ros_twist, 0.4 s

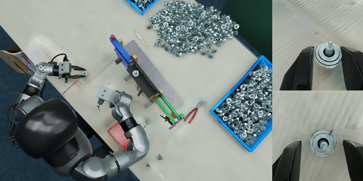R 211 29 12, -15 34 -93, 92 39 -1, 37. L 193 210 28, 66 -63 -41, -69 -72 -1, 24. Camera 201 -133 1013, 11 12 -99, 72 -69 0

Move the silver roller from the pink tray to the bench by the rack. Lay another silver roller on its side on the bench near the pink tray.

right_twist: {linear: {x: 0.003, y: -0.006, z: 0.033}, angular: {x: 0.00, y: 0.00, z: 0.00}}
right_gripper: {position: 0.038}
left_twist: {linear: {x: 0.000, y: 0.000, z: 0.000}, angular: {x: 0.00, y: 0.00, z: 0.00}}
left_gripper: {position: 0.000}
